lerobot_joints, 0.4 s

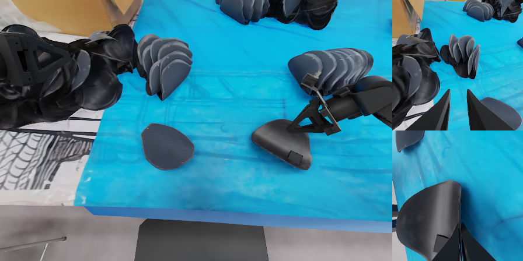R joints -28 57 43 -95 -89 33 68, 457 -232 51, -7 66 -75, 77 -45 -46, 2. L joints 11 -46 6 133 61 17 -73, 493 276 245, 77 -36 -52, -34 -93 14, 22. Torso joints 100. Base. Camera 217 25 451, 50 0 -86, 0 -100 0
{"right_j1.pos": -27.9, "right_j2.pos": 56.9, "right_j3.pos": 42.6, "right_j4.pos": -94.8, "right_j5.pos": -88.7, "right_j6.pos": 32.8, "right_j7.pos": 68.2, "right_grip.pos": 2, "left_j1.pos": 10.9, "left_j2.pos": -46.1, "left_j3.pos": 6.2, "left_j4.pos": 132.9, "left_j5.pos": 61.2, "left_j6.pos": 16.8, "left_j7.pos": -72.5, "left_grip.pos": 22, "t1.pos": 100.0, "forward.pos": 0.0, "left.pos": 0.0, "turn_left.pos": 0.0}

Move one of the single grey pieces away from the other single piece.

{"right_j1.pos": -27.7, "right_j2.pos": 56.4, "right_j3.pos": 42.7, "right_j4.pos": -94.0, "right_j5.pos": -88.0, "right_j6.pos": 33.4, "right_j7.pos": 67.7, "right_grip.pos": 0, "left_j1.pos": 10.9, "left_j2.pos": -46.1, "left_j3.pos": 6.2, "left_j4.pos": 132.9, "left_j5.pos": 61.2, "left_j6.pos": 16.8, "left_j7.pos": -72.5, "left_grip.pos": 22, "t1.pos": 100.0, "forward.pos": 0.0, "left.pos": 0.0, "turn_left.pos": 0.0}
